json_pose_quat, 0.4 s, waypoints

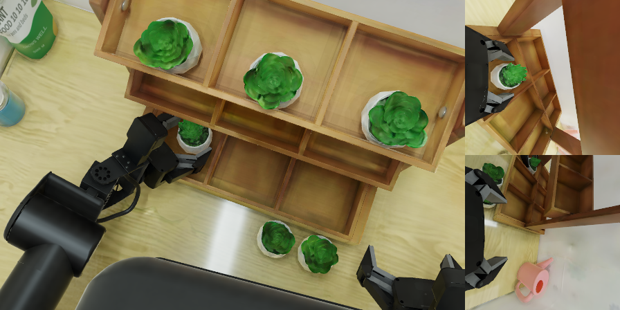R 256 -224 146, 79 14 -59, 15 -99 -3, 107. L 366 146 44, 70 -47 -53, -56 -83 0, 75. Camera 154 16 906, 22 6 -97, 26 -97 0
{"right": {"position": [0.256, -0.224, 0.146], "rotation": [0.047, -0.890, -0.061, -0.450], "gripper": 0.107}, "left": {"position": [0.366, 0.146, 0.044], "rotation": [0.142, 0.838, -0.256, 0.461], "gripper": 0.075}}

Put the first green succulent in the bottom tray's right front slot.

{"left": {"position": [0.315, 0.186, 0.103], "rotation": [0.141, 0.838, -0.256, 0.460]}}
